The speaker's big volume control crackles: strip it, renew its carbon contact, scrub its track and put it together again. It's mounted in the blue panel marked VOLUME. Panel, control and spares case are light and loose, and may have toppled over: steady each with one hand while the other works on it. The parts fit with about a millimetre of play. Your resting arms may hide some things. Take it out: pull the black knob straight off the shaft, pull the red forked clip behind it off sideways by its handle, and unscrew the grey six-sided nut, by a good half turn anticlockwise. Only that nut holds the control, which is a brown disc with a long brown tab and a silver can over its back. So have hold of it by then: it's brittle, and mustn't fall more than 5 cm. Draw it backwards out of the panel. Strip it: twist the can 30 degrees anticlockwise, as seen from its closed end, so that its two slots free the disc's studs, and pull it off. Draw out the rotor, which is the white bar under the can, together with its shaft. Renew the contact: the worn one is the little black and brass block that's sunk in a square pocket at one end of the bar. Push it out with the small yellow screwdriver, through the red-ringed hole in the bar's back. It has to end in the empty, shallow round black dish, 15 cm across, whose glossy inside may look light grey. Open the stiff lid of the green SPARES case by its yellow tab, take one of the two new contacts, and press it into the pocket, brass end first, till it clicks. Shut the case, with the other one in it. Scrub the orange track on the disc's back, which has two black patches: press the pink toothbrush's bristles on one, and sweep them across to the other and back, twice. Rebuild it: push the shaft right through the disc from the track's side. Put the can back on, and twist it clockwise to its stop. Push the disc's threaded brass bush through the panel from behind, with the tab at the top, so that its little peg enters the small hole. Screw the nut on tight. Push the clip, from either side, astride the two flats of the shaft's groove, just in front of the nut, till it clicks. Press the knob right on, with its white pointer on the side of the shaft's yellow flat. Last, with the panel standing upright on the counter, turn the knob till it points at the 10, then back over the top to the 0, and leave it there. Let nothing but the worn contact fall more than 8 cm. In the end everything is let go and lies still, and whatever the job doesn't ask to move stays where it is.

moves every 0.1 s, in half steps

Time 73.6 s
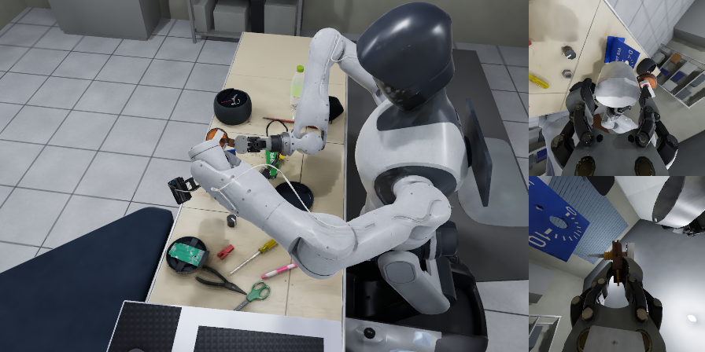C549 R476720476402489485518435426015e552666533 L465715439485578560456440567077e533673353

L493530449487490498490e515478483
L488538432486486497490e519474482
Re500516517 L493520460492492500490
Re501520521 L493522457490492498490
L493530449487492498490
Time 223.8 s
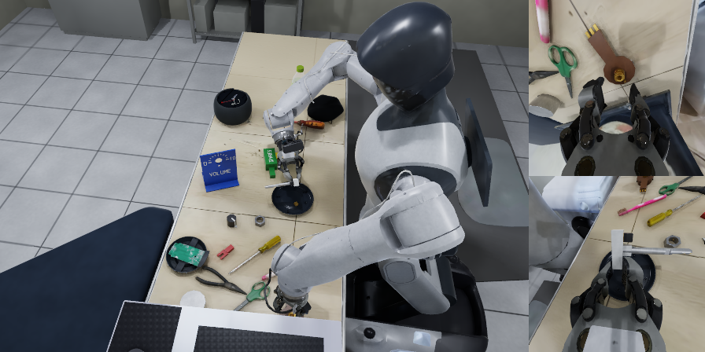C549 R531757465519541411402513485017e573700566 L520761353504600499583497444041e570636345

L500498492499496501500
L500498489497496503500
L499498493
hold
hold
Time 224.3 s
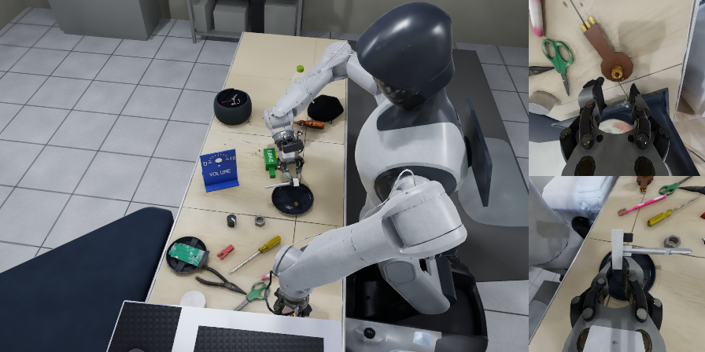C549 R531757465519541411402513485017e573700566 L520760352502600498584497446041e571636345

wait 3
L501518504503500500500
L504534507
L507536507503498497500
L504528507
L498524504
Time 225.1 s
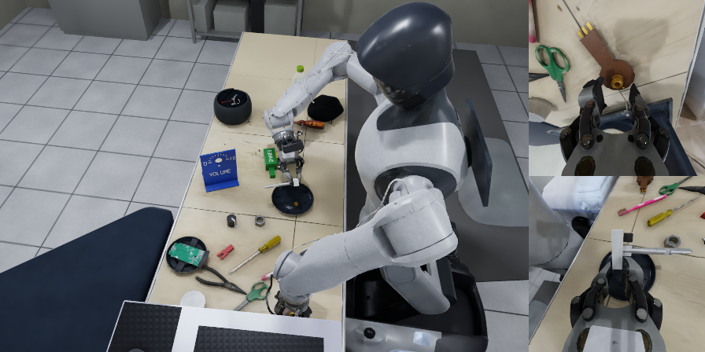C549 R531757465519541411402513485017e573700566 L520767353503600499584497446041e567639343

L500520503
L500516503
L499512501
L499510501
L499512501
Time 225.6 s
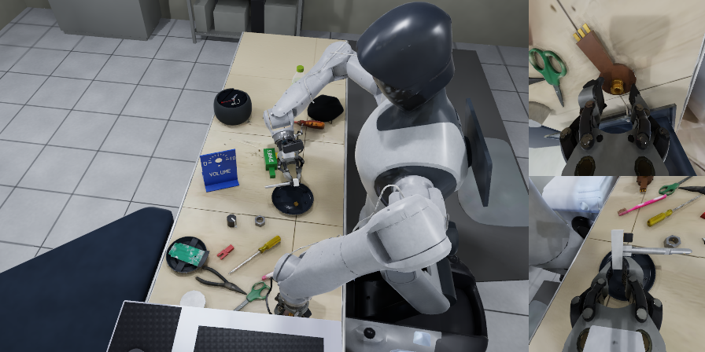C549 R531757465519541411402513485017e573700566 L521770353503600499584497446041e565642342

L499512501
L499510501
L499506501
L499502501
L497502500501500501460
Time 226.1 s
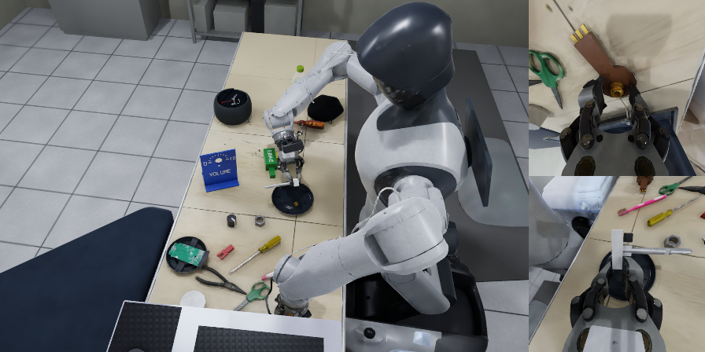C549 R531757465519541411402513485017e573700566 L521772353503600500584497446034e564643341

L496502501501500501460
L500500500500500500472
L500500500500500500477
L499500499500500500477
L500500500500500500477
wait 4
R491502520507494513490 L498472504
R483504538515488524490 L497444506501500499490
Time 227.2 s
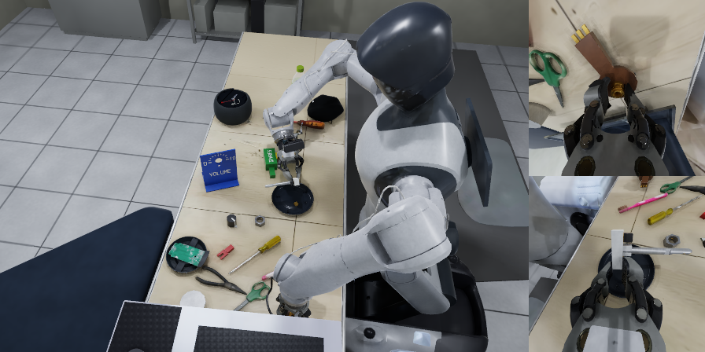C549 R531758467520545413402507482017e573698566 L521768354504600500584497446023e566642342

R476500542518488527490 L488450534511500497490
R478498538516490526490 L483472558518500496490
R484500529514492520490 L484484559518502496490
R487498527511490517490e497466494 L484490559517502495490
R488500528511488517490e495462491 L484494568520500492490
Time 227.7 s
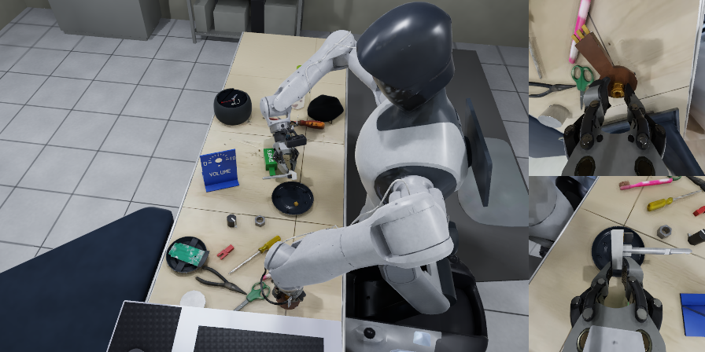C549 R526758476517559421404491472017e573688565 L518762367508599515584501446023e566640343

R482502531514490517490 L483494575523500492490
R487500518508494512490 L487496548516500496490e479506509
R490498518508492512490 L487496548516502496490e476504512
R487498524511490514490e497466491 L486496560519502493490
R482496528514488517490e496462490 L483496575521502493490
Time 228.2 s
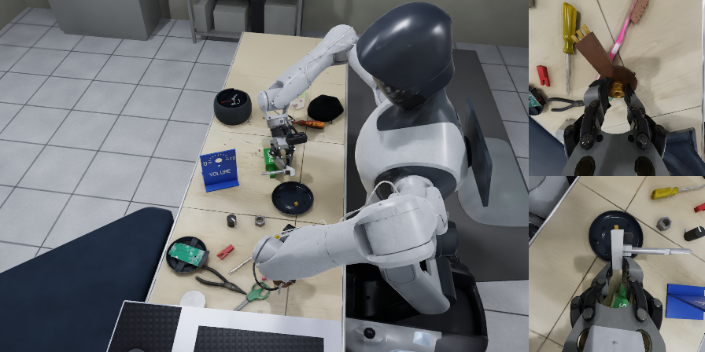C549 R523758482516568428409482463017e572682564 L515761383514594531584506446023e560643344

R487498521510492513490 L489498549514500495490
R488496520508492512490 L489496549514500495490
R487498527511488514490e497466489 L486492563520500495490
R482492528512488516490e496456484 L484490573524502494490
R488494522511492512490 L489496549516500496490
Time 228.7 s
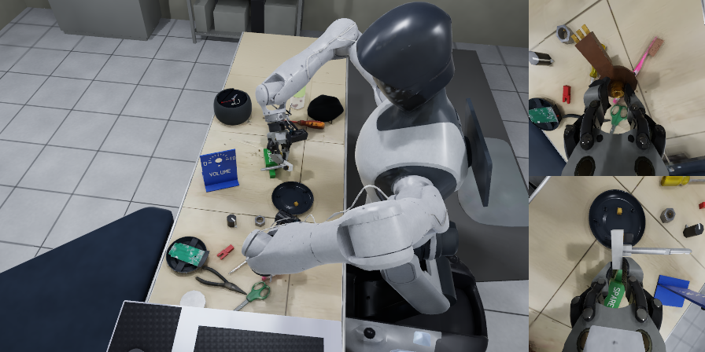C549 R520758489514576436415476453017e572675562 L512760397519587546584510447023e553648345

R488492520510492510490 L489494549514500495490
R487492524511488512490e496462482 L486488563519500493490
R484490529514486514490e495452477 L484486573521502493490
R488494522511490512490 L490492548516502496490
R488490520510490510490 L489490549516500496490
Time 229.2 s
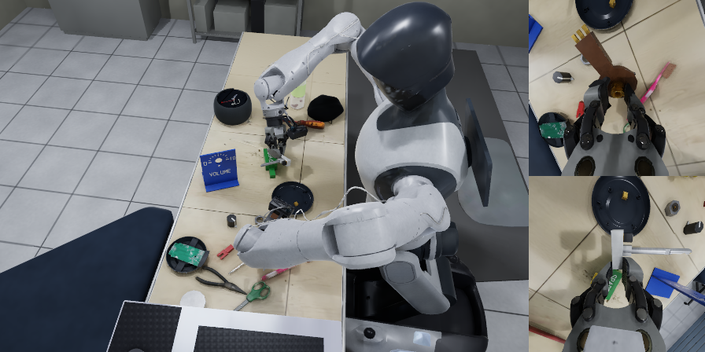C549 R517756494512582444423473443017e572668559 L509758411523578558585513448023e547652348

R487490527511486512490e496460476 L486486563519500493490
R482486528514484514490e498450469 L484482573521502493490
R488490525512490510490 L489488549516502496490
R488486520511490509490 L490488548516500496490
R487486527512486510490e499464473 L487482562519500493490
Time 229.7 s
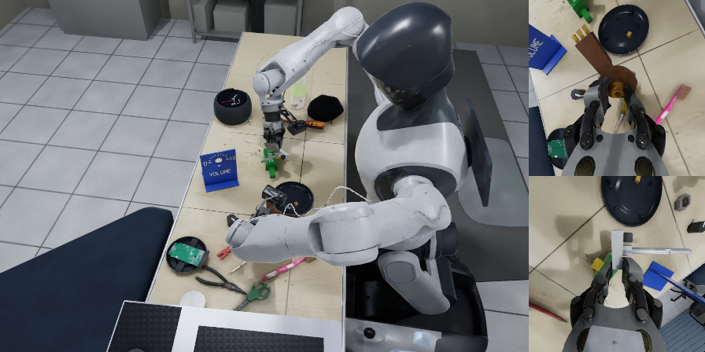C549 R514753500510588453433472432017e572661554 L506754426527567569585517451023e541657351

R482480528514484512490e499458467 L485476572521502493490
R487488524511490509490 L490484548516502496490e483526505
R487486521511490509490 L490484548516500496490e483528502
R488482528514486509490 L486478560519500493490
R481476529514484512490e504468472 L485472572521502493490
